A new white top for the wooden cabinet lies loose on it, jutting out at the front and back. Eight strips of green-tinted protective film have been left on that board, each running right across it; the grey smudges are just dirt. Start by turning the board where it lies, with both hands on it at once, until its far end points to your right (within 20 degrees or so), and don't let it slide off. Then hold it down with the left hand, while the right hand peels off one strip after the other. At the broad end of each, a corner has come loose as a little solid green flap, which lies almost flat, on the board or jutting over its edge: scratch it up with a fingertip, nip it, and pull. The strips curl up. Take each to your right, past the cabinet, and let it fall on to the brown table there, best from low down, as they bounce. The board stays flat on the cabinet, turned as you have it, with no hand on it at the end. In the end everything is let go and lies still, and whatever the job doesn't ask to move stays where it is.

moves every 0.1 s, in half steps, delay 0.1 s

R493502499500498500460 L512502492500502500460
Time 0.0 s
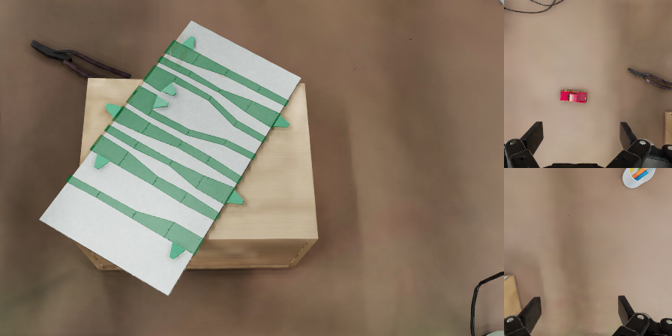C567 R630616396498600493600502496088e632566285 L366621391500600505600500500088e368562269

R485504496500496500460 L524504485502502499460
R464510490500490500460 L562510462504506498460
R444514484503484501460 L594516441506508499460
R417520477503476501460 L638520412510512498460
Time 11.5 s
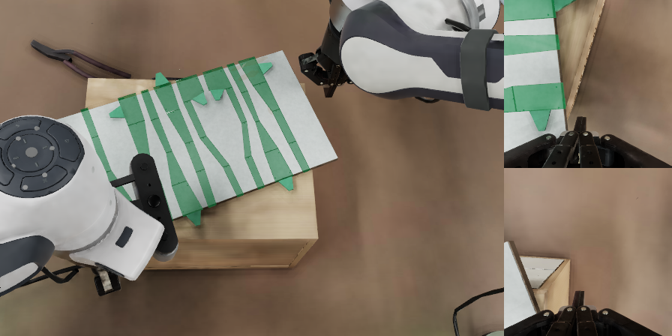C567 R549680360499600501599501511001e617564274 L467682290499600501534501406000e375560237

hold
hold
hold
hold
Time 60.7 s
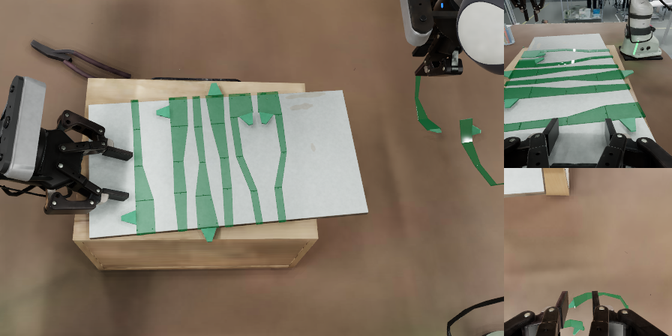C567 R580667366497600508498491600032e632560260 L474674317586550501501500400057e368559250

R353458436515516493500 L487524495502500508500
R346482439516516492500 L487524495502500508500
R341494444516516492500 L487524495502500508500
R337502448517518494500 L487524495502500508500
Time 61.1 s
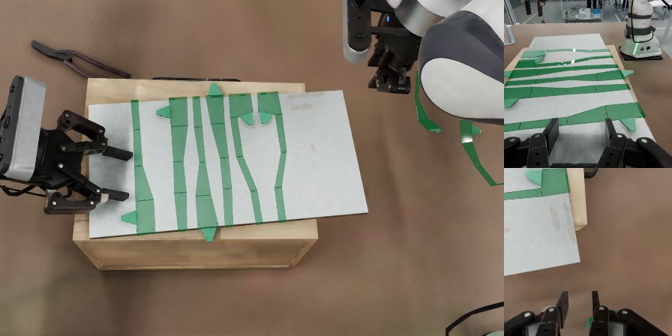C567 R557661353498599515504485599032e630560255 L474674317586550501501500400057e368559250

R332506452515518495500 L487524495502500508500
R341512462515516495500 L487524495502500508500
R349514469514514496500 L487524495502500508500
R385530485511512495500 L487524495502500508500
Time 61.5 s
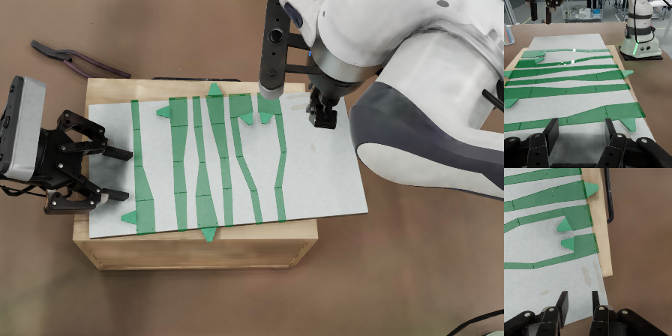C567 R533661342500598522510478597032e624560257 L474674317586550501501500400057e368559250

R415544498507510497500 L487524495502500508500
R448558511505508496500 L487524495502500508500
R469566519505506496500 L487524495502500508500
R475556523 L487524495502500508500
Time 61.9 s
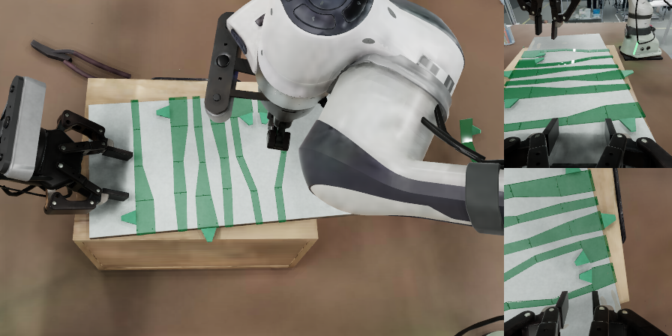C567 R526667339503597522513477596032e618562262 L474674317586550501501500400057e368559250

R476544520 L487524495502500508500
R475532518506500504500 L487524495502500508500
R477526517506500504500 L487524495502500508500
R479522516506500504500 L487524495502500508500
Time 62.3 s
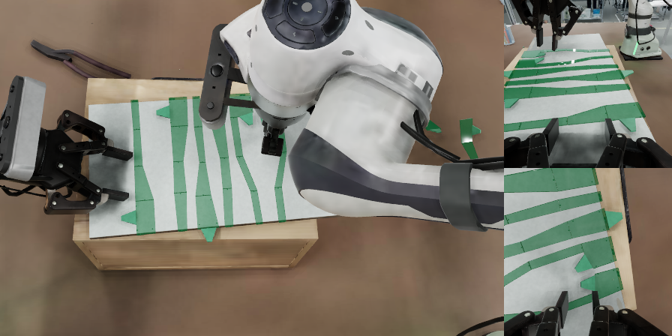C567 R525671340504597522514478596032e615562264 L474674317586550501501500400057e368559250

R483522515505500502500 L487524495502500508500
R483520515505500502500 L487524495502500508500
R484518514506500504500 L487524495502500508500
R483516515506500504500 L487524495502500508500
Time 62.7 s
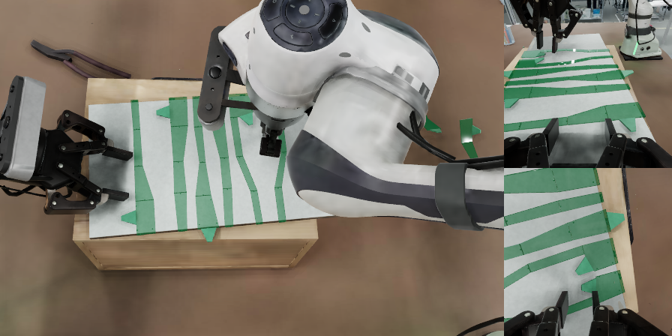C567 R524672340504597522514478597032e615563264 L474674317586550501501500400057e368559250

R484514514506500504500 L487524495502500508500
R487514515505500502500 L487524495502500508500
R487514515505500502500 L487524495502500508500
R488514512 L487524495502500508500
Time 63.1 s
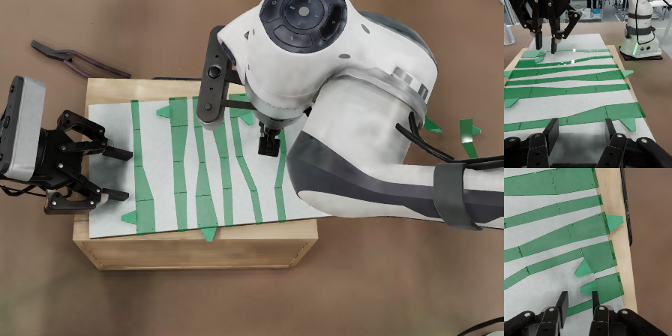C567 R524673340503597523514477596032e614563265 L474674317586550501501500400057e368559250

R491510509 L487524495502500508500
R495506504 L487524495502500508500
R497502504 L487524495502500508500
L487524495502500508500
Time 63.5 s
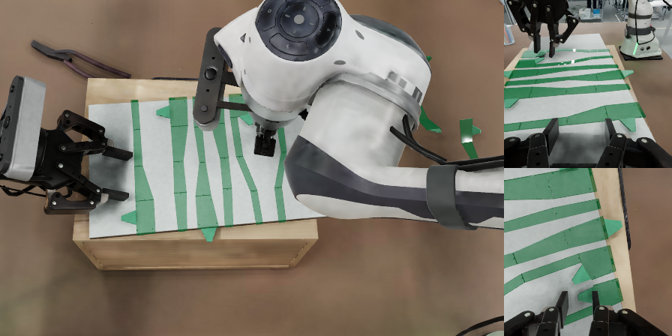C567 R523674341502597525514475596032e614563266 L474674317586550501501500400057e368559250

L487524495502500508500
L487524495502500508500
R500498500 L487524495502500508500
R500496500 L487524495502500508500
R500496504 L487524495502500508500
R501496506 L487524495502500508500
R501496511 L487524495502500508500
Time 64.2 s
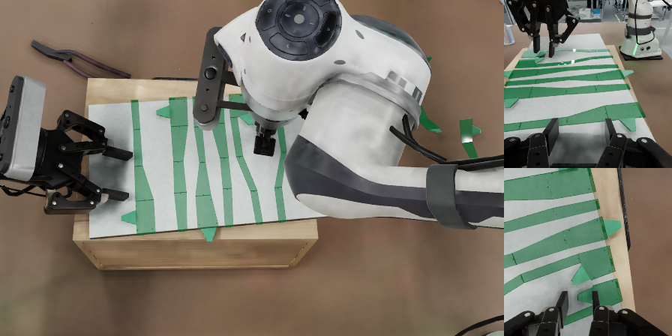C567 R523674342502597525514475596032e614563266 L474674317586550501501500400057e368559250

R501496513 L487524495502500508500
R502496514 L487524495502500508500
R502496514 L487524495502500508500
R502498514 L487524495502500508500
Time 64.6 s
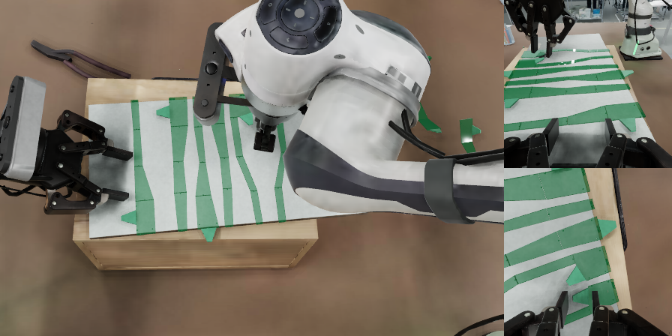C567 R523674343502597525515475596032e613563267 L474674317586550501501500400057e368559250

R501498513 L487524495502500508500
R501496511 L487524495502500508500
R502496508 L487524495502500508500
R502492508 L487524495502500508500
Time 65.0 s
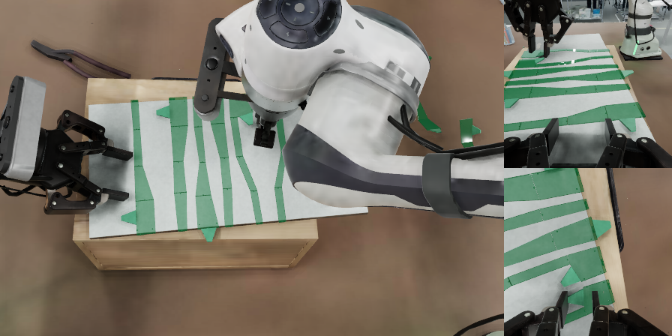C567 R523674344502597525516475596032e613563267 L474674317586550501501500400057e368559250

R502490508 L487524495502500508500
R502486508 L487524495502500508500
R502482510 L487524495502500508500
R503480512 L487524495502500508500
R503478512 L487524495502500508500
R502478514 L487524495502500508500
R504478514 L487524495502500508500
R504480514 L487524495502500508500
R505482511 L487524495501500506500
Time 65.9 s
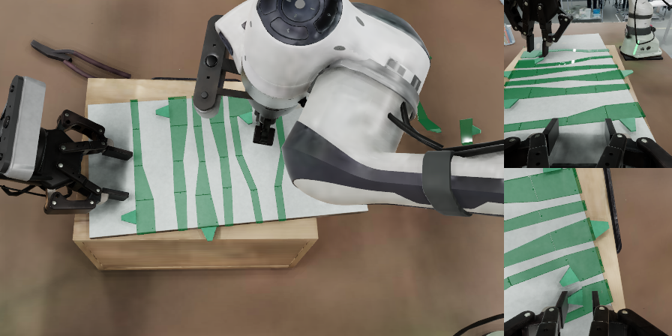C567 R522673345502597525515475596032e613563267 L474674317586550501501500400057e368559250

R507484510 L487524495502500508500
R506484508 L487524495502500508500
R508486507 L487524495502500508500
R507488506 L487524495502500508500
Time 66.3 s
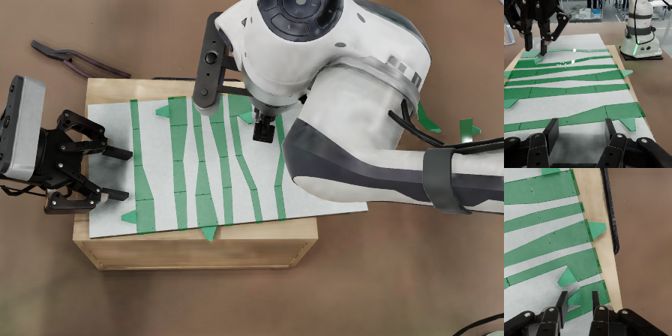C567 R522672347502597525515475596032e613563267 L474674317586550501501500400057e368559250

R506492499 L487524495502500508500
R504496494 L487524495502500508500
R499500489 L487524495502500508500
R499502489 L487524495502500508500
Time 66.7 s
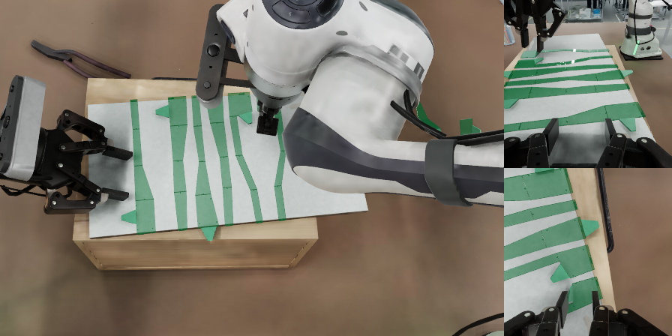C567 R523671348503597525514475596032e613563267 L474674317586550501501500400057e368559250

R498500490 L487524495502500508500
R498500492 L487524495502500508500
R499500494 L487524495502500508500
R500500496 L487524495502500508500
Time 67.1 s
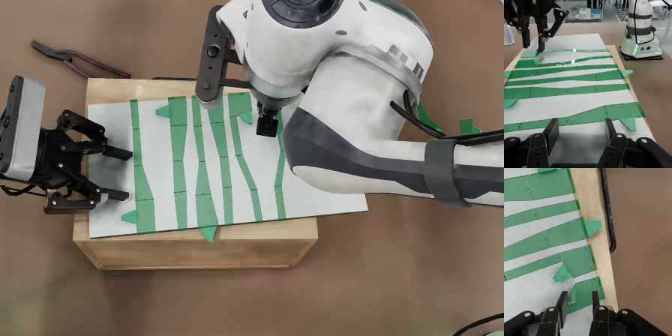C567 R523671347503597524514476596032e613563267 L474674317586550501501500400057e368559250

L487524495502500508500
L487524495502500508500
L487524495502500508500
R502506495 L487524495502500508500
R502514490 L487524495502500508500
R502514490 L487524495502500508500
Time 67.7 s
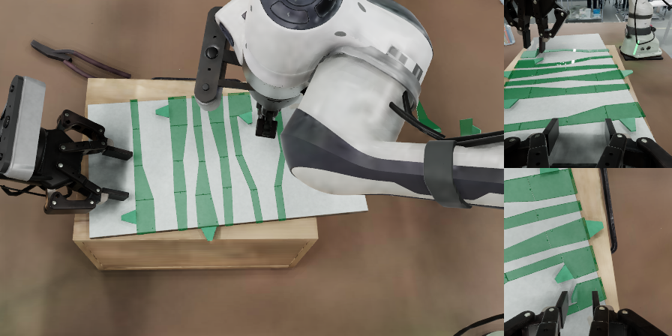C567 R523671346503597524513476596032e613563267 L474674317586550501501500400057e368559250

R500512491 L487524495502500508500
R498508496 L487524495502500508500
R499506498 L487524495502500508500
R497506499 L487524495502500508500
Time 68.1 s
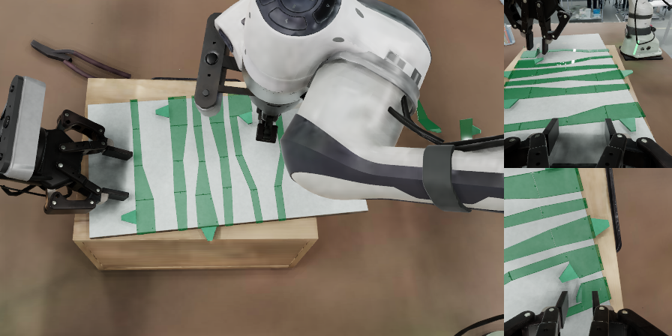C567 R523672345503597524513476596032e613563267 L474674317586550501501500400057e368559250

R498506501 L487524495502500508500
R498504501504502503469 L487524495501500506500
R496504502504502503469 L487524495502500508500
R496502502504502503472 L487524495502500508500
R497500504503500501481 L487524495502500508500
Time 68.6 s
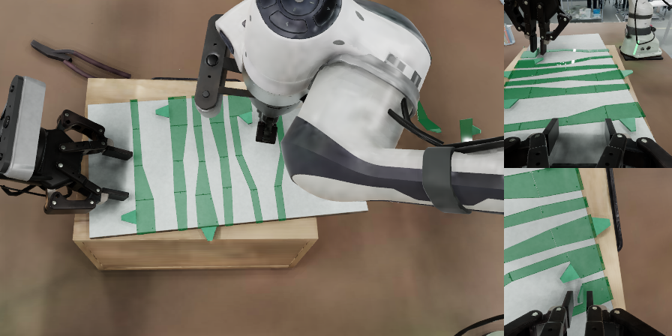C567 R523673345503597524514476596010e613563267 L474674317586550501501500400057e368559250

R499498503503500501490 L487524495502500508500
L487524495502500508500
L487524495502500508500
L487524495502500508500
L487524495502500508500
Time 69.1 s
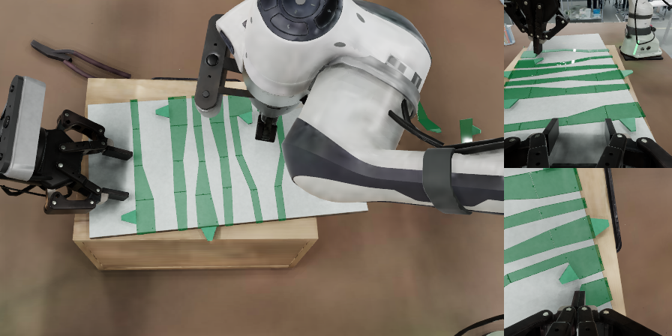C567 R523673345503597524515476596002e613563267 L474674317586550501501500400057e368559250

L487524495502500508500
L487524495502500508500
L487524495502500508500
R500488500 L487524495502500508500
R500478500 L487524495502500508500
R500460500497500499498 L487524495502500508500
R500442500 L487524495502500508500
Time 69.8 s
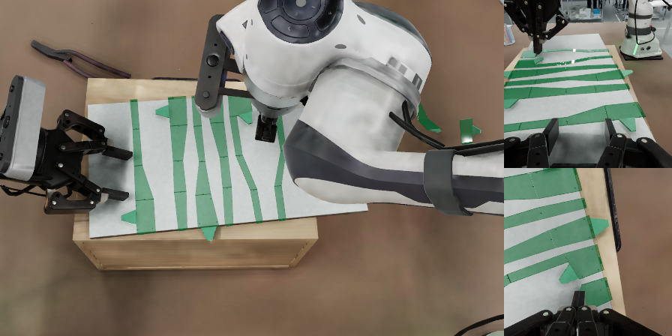C567 R523672345502597525515475596002e614563266 L474674317586550501501500400057e368559250

R504410498496498500498 L487524495502500508500
R508384498491498500498 L487524495502500508500
R542358505489498501498 L488524493501500506500
R577352508486498498498 L488524493501500506500
